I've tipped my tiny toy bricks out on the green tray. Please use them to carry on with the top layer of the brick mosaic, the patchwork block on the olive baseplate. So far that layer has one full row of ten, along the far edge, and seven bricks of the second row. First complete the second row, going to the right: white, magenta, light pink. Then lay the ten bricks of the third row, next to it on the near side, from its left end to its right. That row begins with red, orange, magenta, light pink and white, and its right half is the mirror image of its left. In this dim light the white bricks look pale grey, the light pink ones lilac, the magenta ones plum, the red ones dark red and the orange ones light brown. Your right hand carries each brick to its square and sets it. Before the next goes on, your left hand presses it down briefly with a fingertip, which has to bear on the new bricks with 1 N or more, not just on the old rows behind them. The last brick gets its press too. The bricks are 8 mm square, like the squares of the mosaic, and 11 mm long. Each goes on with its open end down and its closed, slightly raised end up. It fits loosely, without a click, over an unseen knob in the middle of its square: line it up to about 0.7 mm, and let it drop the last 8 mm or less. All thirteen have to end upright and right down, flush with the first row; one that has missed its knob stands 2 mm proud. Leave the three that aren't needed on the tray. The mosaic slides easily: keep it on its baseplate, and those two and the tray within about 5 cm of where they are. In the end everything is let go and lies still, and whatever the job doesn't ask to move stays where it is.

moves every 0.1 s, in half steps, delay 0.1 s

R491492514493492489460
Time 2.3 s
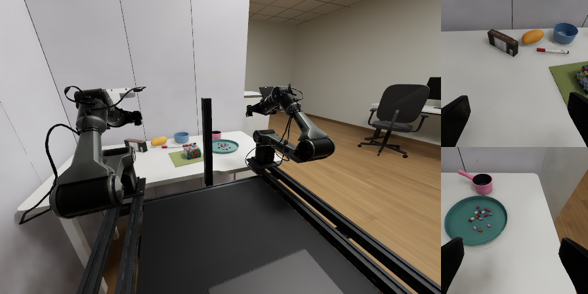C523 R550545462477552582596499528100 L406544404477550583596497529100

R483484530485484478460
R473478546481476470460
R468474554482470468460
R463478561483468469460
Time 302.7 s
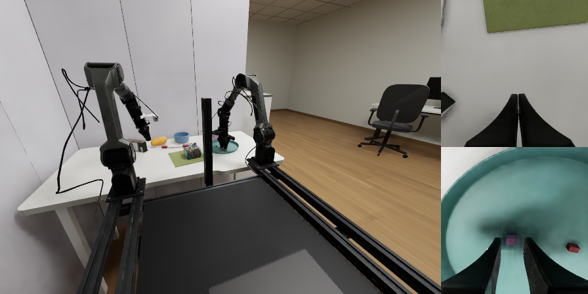C523 R509608494502600499422502563023 L405579458524597509540498408000

hold
hold
hold
hold
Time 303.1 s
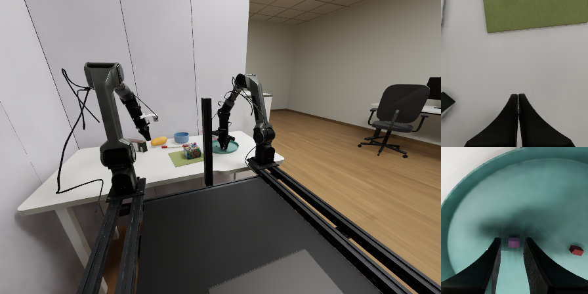C523 R510609493502600499422503563023 L405579458524597509540498408000

R500500500500498500485
R500500500500498500485
R500500500500498500494
hold
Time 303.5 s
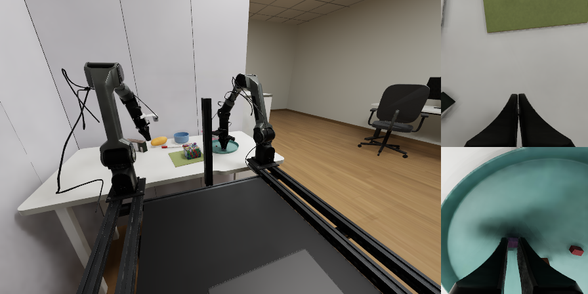C523 R510609493502600499422503563010 L405579458524597509540498408000

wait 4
R500494500
R500490500
R495490496500514500500
R490490492500530500500
R491490495502528501500
R494492498502566501500
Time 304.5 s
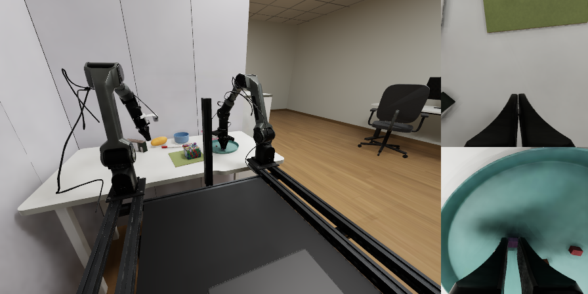C523 R509609493502600499427503568010 L405579458524597509540498408000

R498492499502602501500
R499492502502632501500
R499490502502642501500
R499492502502646501500
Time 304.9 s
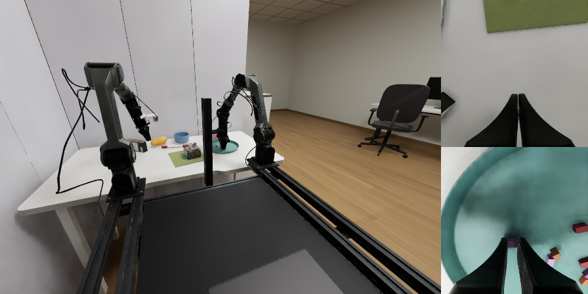C523 R508609492503600498472503596010 L405579458524597509540498408000

R499492502502646501500
R499492502501646503500
R502492501501646503500
R502492501500646500500
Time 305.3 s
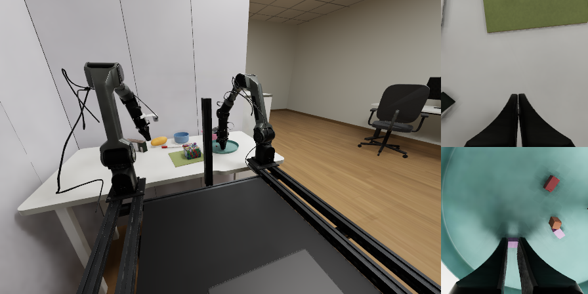C523 R507609493502600497550501586010 L405579458524597509540498408000

R500490500500646500500
R499490502500646500500
R497492503501646503500
R497492503501646503500
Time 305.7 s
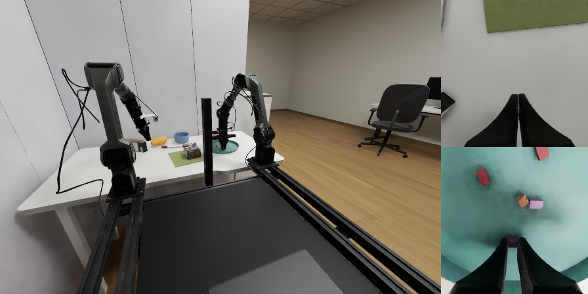C523 R508609493502600497597499523010 L405579458524597509540498408000

R497490503502648501500
R497490503502648501500
R497492503501648503500
R497496503501600503500
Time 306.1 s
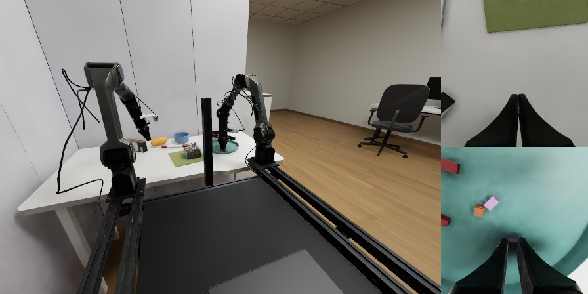C523 R508609494501600498589498454010 L405579458524597509540498408000

R496502505501554503500
R496500505501520503500
R497500503501508503500
hold
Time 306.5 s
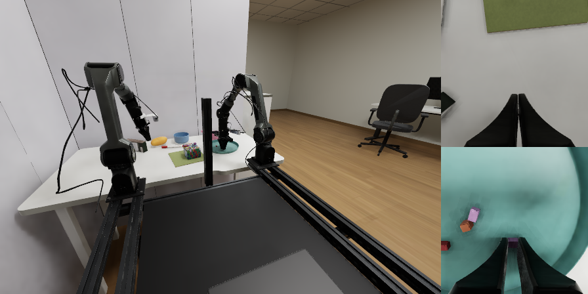C523 R509609494501600498563498422010 L405579458524597509540498408000

hold
R499500502500506500507
R499500502500506500507
hold
hold
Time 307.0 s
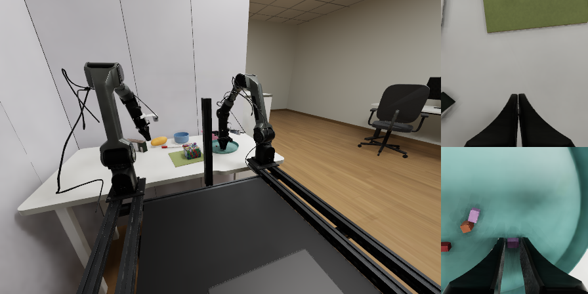C523 R508609494501600498561498421016 L405579458524597509540498408000

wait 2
R499480502
R499462502
R497466503499452502500
R497474501500406500500
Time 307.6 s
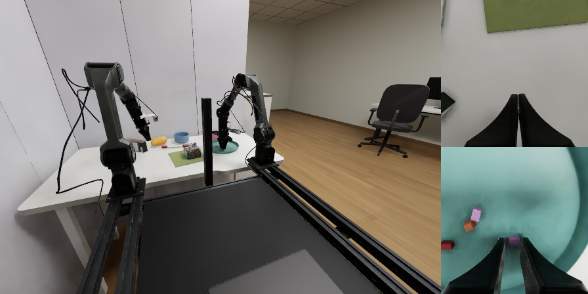C523 R508607494501600499562499422016 L405579458524597509540498408000

R500484500500368500500
R500486500500358500500
R503486499513392507500
R506486496523430514500
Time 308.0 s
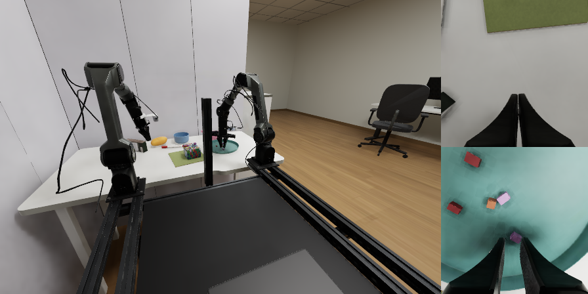C523 R507606494500600498597499475016 L405579458524597509540498408000

R506488494531458521500
R503490499534466525500
R501490503536468523500
R501490504539468522500
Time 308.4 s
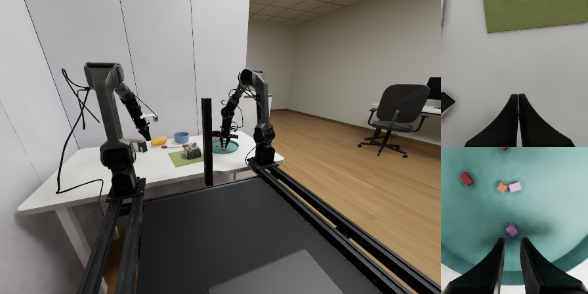C523 R509605491491599508600509501016 L405579458524597509540498408000

R501488503539470520500
R501488503540470518500
R503488503541470515500
R503488503544468513500
